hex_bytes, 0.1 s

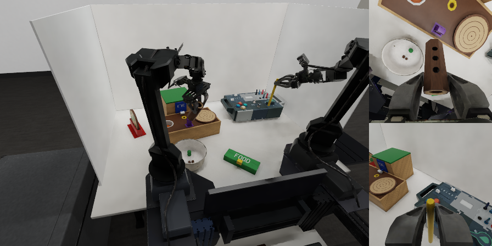R 476 377 867, -73 40 56, 61 0 79, 11. L 62 422 687, 8 99 8, 65 -11 75, 39. Camera 664, 0 59 81, 100 0 0

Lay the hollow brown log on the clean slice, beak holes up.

800800800800800800FFF8268728137E18D185EFFF
